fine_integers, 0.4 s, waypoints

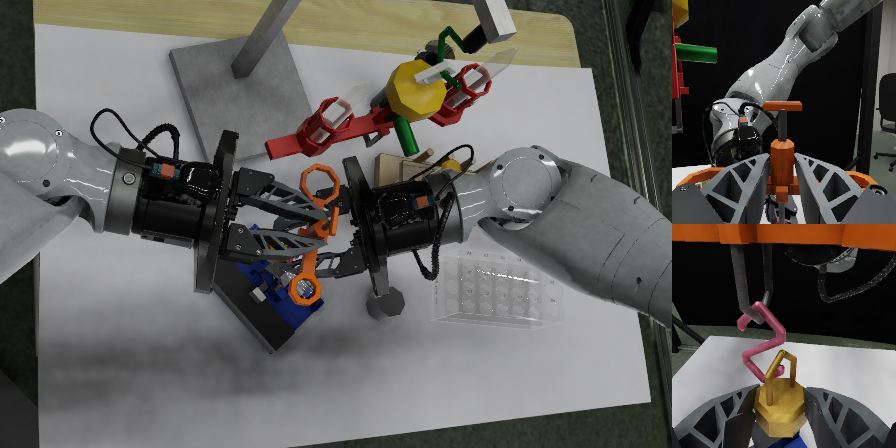R 322 -75 121, -13 93 -35, 99 14 -1, 34. L 312 -65 232, -24 -97 8, -97 24 0, 16. Camera 149 203 924, 22 -38 -90, -10 -93 37
32167,-7485,12111,-13446,-15416,-9277,3394,31191,-6472,23219,9752,-12487,10609,1595

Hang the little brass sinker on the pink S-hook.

31173,-7378,10711,-13502,-15403,-9269,0,31264,-6421,23215,9755,-12473,10618,0
